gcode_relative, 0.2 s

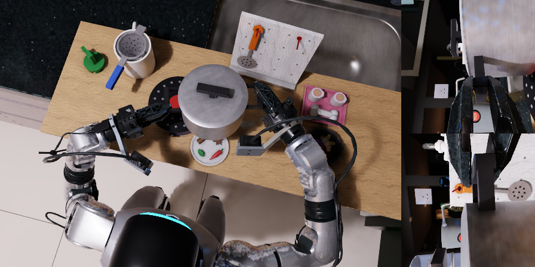R 360 -88 173, 66 75 -8, -7 -5 -100, 14. L 262 80 170, 63 -78 0, -2 -2 -100, 15. Camera 66 -52 848, 24 7 -97, 29 -96 0

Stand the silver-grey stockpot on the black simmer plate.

T1 G91 G1 X3.5 Y32.3 Z-0.3 A0.1 B0.2 C1.8 S0.0
T2 G91 G1 X-1.8 Y30.0 Z0.5 A-0.3 B0.1 C1.3 S0.0
